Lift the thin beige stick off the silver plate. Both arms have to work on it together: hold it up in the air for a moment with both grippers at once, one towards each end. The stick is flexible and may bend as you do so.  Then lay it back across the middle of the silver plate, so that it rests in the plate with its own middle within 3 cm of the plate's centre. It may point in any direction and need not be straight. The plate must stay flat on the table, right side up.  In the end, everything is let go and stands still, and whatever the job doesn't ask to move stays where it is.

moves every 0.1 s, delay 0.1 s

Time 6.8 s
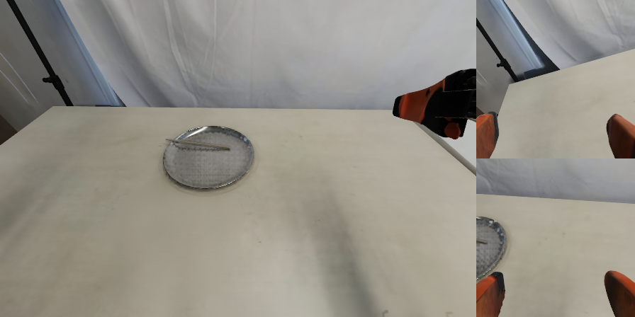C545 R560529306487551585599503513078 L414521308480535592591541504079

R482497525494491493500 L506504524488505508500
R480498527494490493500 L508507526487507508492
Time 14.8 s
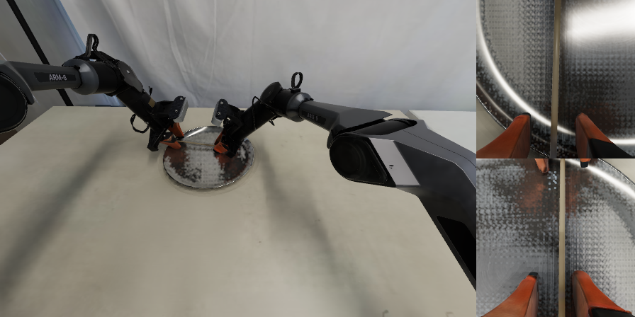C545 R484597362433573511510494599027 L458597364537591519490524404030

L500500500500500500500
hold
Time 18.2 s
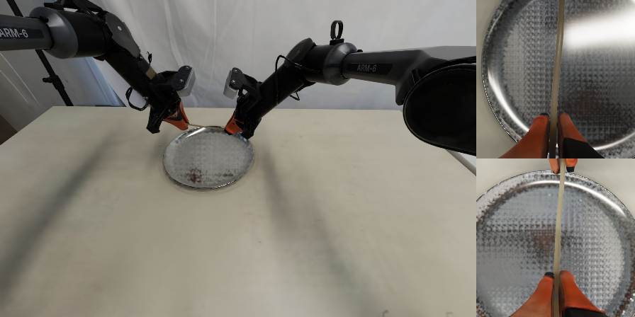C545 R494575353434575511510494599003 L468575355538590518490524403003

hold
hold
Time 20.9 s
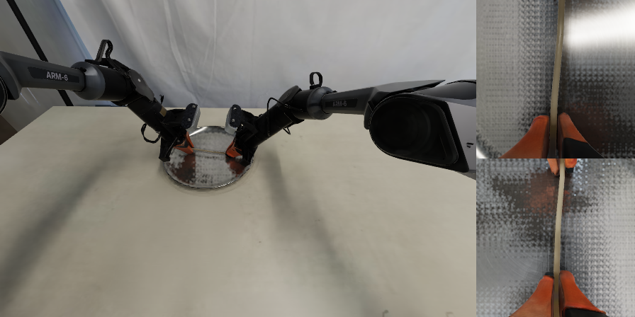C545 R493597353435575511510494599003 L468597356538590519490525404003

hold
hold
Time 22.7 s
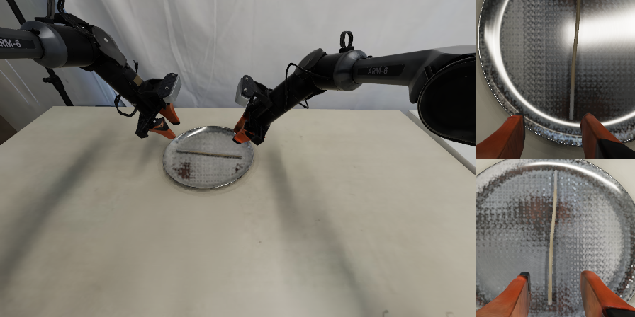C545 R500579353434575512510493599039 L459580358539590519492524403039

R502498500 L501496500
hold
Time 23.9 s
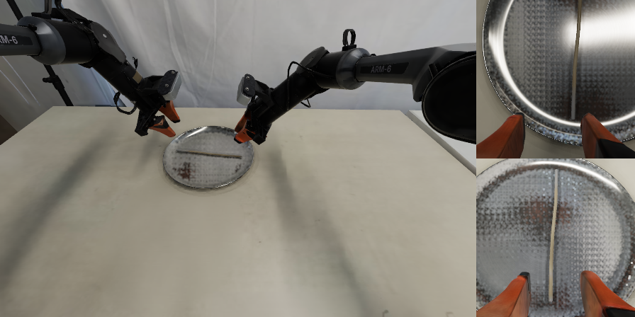C545 R500578353435575512510493599039 L460579358539590520491525404039

hold
hold
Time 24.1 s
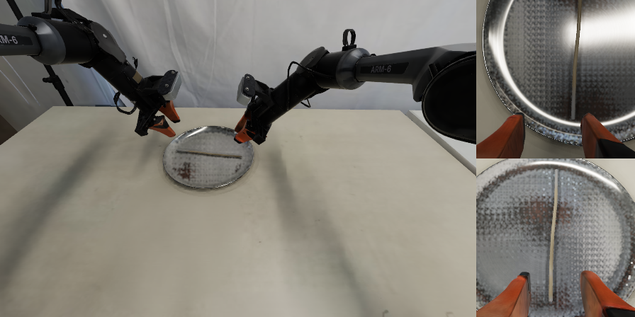C545 R500578353435575512510493599039 L460579358539590520491525404039

done
